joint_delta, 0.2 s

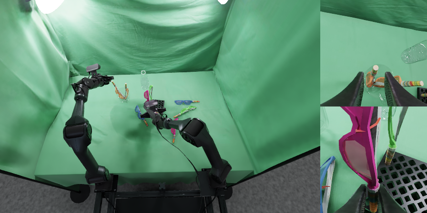R joints 48 126 -75 80 -25 -60, 422 45 52, 76 23 -60, 30 -95 1, 10. L joints 8 111 -99 -27 43 12, 532 304 218, 65 -24 -72, -1 -95 32, 28. Camera -170 -18 1026, 53 0 -85, -2 -100 -2

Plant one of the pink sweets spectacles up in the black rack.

R496485485488479506490 L500500500500500500501
